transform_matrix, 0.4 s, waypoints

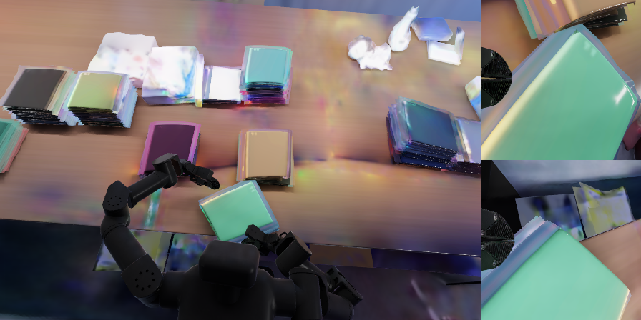R 200 -47 97, 8 58 -81, 94 -30 -12, 0. L 480 114 98, -7 -58 -81, -93 33 -16, 0. Camera 17 -22 1331, 45 2 -89, 7 -100 1
right matrix: 0.318 0.945 0.080 0.200 0.755 -0.303 0.582 -0.047 0.574 -0.125 -0.810 0.097; gripper: 0.000
left matrix: -0.355 -0.932 -0.069 0.480 -0.745 0.327 -0.582 0.114 0.565 -0.155 -0.810 0.098; gripper: 0.000

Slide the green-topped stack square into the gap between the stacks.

right matrix: 0.316 0.945 0.082 0.207 0.754 -0.303 0.583 -0.042 0.576 -0.122 -0.808 0.045
left matrix: -0.356 -0.932 -0.069 0.471 -0.744 0.328 -0.582 0.110 0.565 -0.156 -0.810 0.046
